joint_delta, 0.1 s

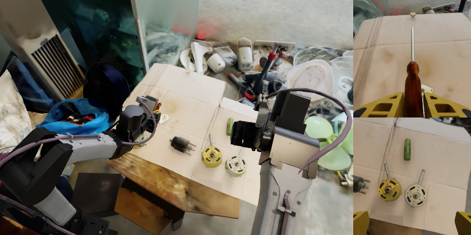R joints -8 77 87 -67 -5 -10, 321 -261 289, 55 2 -83, 5 -100 1, 80. L joints -22 100 43 31 -9 -4, 440 80 116, 88 -19 -43, -22 -98 -2, 17. Camera 10 -113 811, 52 12 -85, 23 -97 0

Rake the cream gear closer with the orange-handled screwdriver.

R523494447572486515493 L541547578497602544495
